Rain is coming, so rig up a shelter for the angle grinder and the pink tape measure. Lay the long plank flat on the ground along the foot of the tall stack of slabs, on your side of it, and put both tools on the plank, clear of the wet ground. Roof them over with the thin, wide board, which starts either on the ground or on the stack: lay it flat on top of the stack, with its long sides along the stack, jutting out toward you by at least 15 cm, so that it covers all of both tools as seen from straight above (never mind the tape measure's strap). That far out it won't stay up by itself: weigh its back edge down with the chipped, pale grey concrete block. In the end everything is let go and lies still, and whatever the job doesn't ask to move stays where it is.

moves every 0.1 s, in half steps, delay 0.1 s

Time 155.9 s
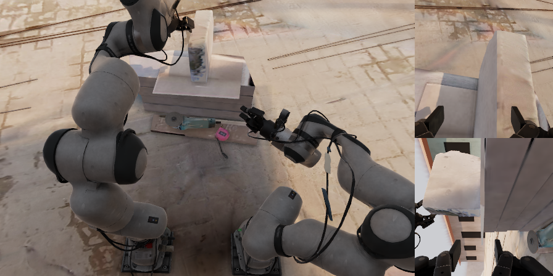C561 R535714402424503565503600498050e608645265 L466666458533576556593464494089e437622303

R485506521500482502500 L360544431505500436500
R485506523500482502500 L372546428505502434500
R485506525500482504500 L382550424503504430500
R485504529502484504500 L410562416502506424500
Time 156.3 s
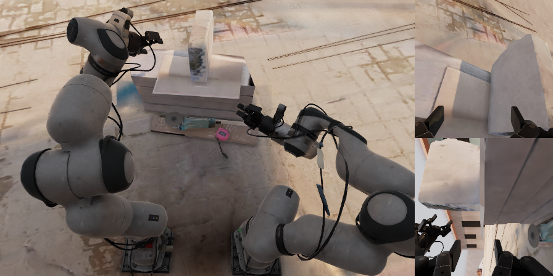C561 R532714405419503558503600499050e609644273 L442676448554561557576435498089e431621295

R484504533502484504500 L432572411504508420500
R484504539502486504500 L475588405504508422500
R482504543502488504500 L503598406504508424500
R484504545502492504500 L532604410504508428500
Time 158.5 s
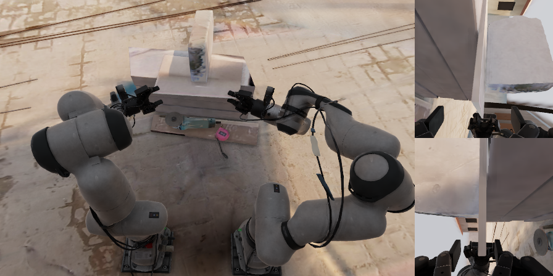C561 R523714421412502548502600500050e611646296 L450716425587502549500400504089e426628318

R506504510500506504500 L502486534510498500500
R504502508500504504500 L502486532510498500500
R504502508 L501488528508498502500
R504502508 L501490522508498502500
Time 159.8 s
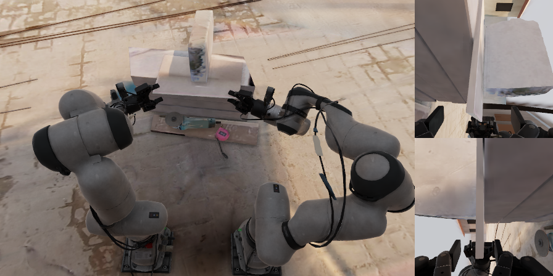C561 R523714422413501549501600499050e612647297 L450715428587501550500400502089e427628319

R504502504 L500496510
R504502504 L502496510
R504502504 L502496510
R500504508502504502460 L503498512506500500460
R493508510502504502460 L507502514506500500460
R489506511502502502460 L509502514506500500460
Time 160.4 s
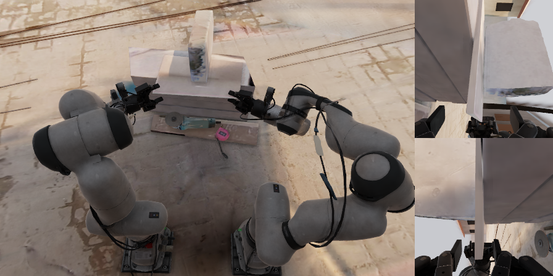C561 R524715422413501550501600499037e612648297 L450715428587501550499400503077e427628320

R490504506502502500465 L509500514506500502460
R494502506502502500475 L507496512506500502460
R500500504502502500485 L503494512506498502460
R500498502504502500492 L501494512506498502460
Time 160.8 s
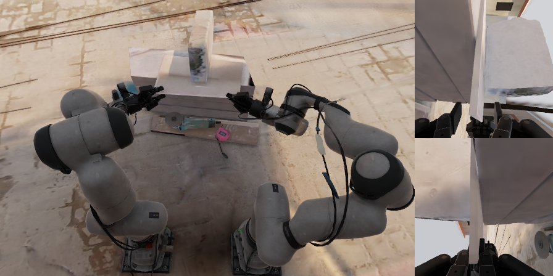C561 R522716423413501550500600498009e612649298 L451716429587501549499400503039e427629320

R500498502504502500493 L500494510506498502463
R498498504504502500493 L500496510506498502472
R494498504 L500496510506498502482
R490490494500502500491 L500484502504498502492
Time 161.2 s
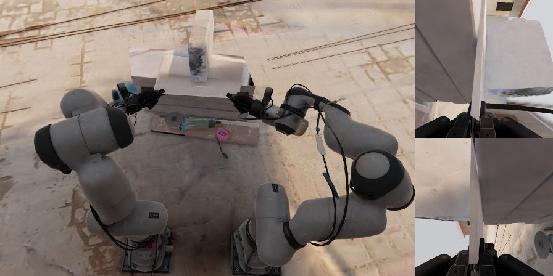C561 R522716423413501550500600499009e612649298 L451717429587501549500400503010e427629320

R489482485496502500491 L498476492500498502493
R489480473 L495474484500500502493
R488478463 L495470474498500502491
R484478451 L496472464
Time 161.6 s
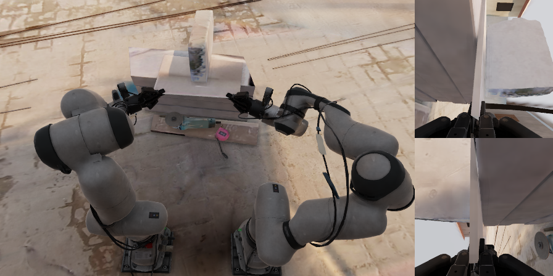C561 R522715423414502551501600497009e612648297 L451716429587501549500400503010e427628320

R479482441 L498476456
R475486433500498502491 L501480446
R472490427 L505484440
R468492423 L507486436500504500491
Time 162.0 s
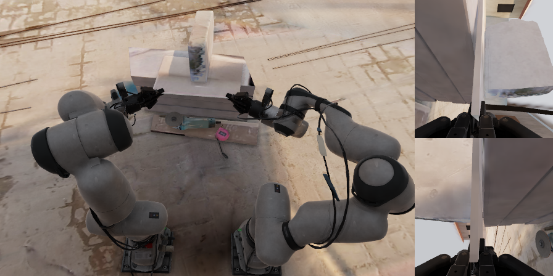C561 R522714421415503553501600496010e612647294 L450715427586502550500400504010e427627317

R468492421 L507488432
R464494420502496502490 L505488430500506500491
R466492420504494502490e497494446 L503488430502508500491
R464490412504494502490 L504486426502508500491
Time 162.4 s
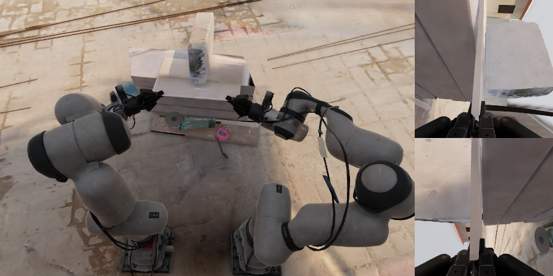C561 R521714416416504554501600494010e612647290 L450715424586502551500400505010e426626314

R466490412504494502490 L504486424502508500491
R466490416504494504490 L508486424502508500491
R466488416506496504491e501502438 L508486426504508500491
R465488408506496504490 L506484420504508500491
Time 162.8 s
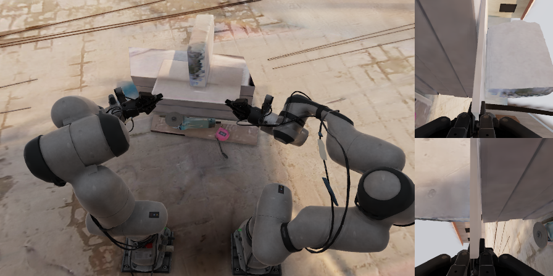C561 R521715412416504555501600494010e612646286 L449715420587503550500400506010e426625311

R463486400506496504490e500502420 L508482418504508500491
R459486392506496504490 L508482412506508500491
R459488398506494504491 L510482413506508498491
R462492414508494504490 L510488425508508498491
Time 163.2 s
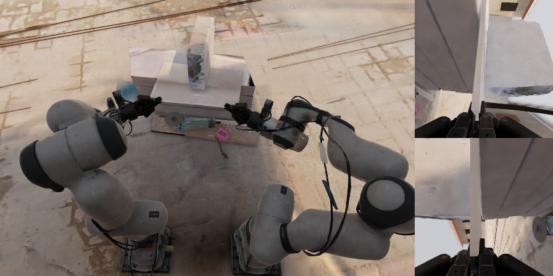C561 R520714405417505556501600494009e612646280 L449715414587504549501400506009e425624308

R464494422508494504491 L511490435510508498491
R463500436510494504491 L513494445512508499491
R461504446512492501491 L518498453514508499491
R464502462512492503491 L518496467512508499491
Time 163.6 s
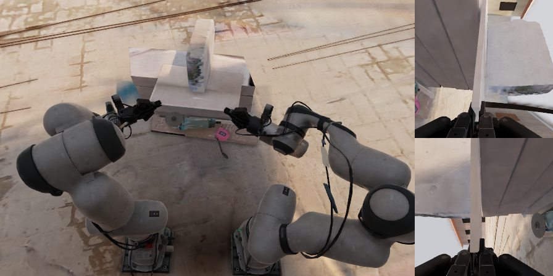C561 R519715402418504556502600496009e612646277 L448716411587503549501400505009e425624307

R465500474510492504491 L521494475510508498491
R463498480508492504491 L523492481508508498491
R463496486506492506491 L523490487508508496491
R466494492504492506491 L524488491508508496491
